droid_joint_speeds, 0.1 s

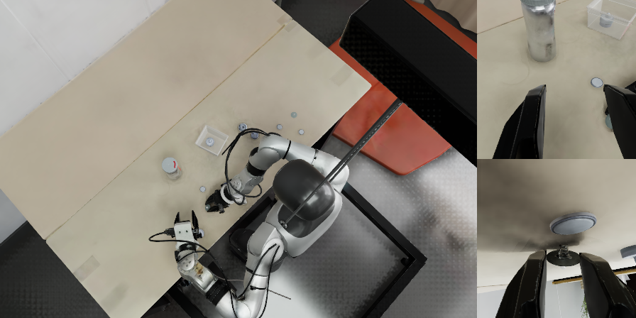R joints -116 7 133 2 -36 22 8, 215 169 14, 22 66 -72, -87 46 16, 22. L joints 41 59 40 -24 -56 15 -42, 225 244 120, 76 -52 -38, -56 -83 2, 39. Camera -24 255 1392, 21 -19 -96, -67 -74 0

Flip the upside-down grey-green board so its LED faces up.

[0.06, -0.04, -0.03, -0.04, -0.14, 0.05, 0.08, 1.00, 0.00, 0.00, 0.00, 0.00, 0.00, 0.00, 0.00, 0.53]
